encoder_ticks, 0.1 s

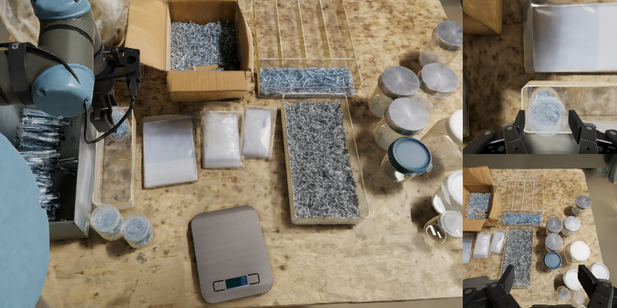R joints -72 -54 -110 -79 83 16, 375 -356 436, 49 1 -87, 0 -100 -1, 88. L joints -84 -106 -112 -50 91 92, 539 224 72, 0 0 -100, -100 -7 0, 63. Camera 82 4 747, 46 -5 -88, -6 -100 2
1227,1433,796,1153,2992,2230,88,1090,836,771,1474,3089,3089,63

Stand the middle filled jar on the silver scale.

1227,1433,796,1153,2992,2230,88,1090,850,779,1451,3089,3089,65
